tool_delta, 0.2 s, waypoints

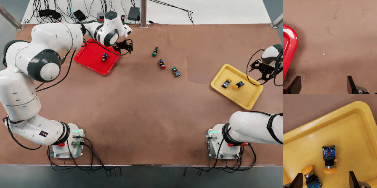R 757 865 443, 0 100 0, 47 0 -88, 72. L -131 906 663, 12 99 6, 99 -11 -8, 72. Camera 1034, -1 94 34, 100 1 0

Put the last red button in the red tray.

R500500500500500500501 L483581519489507479501
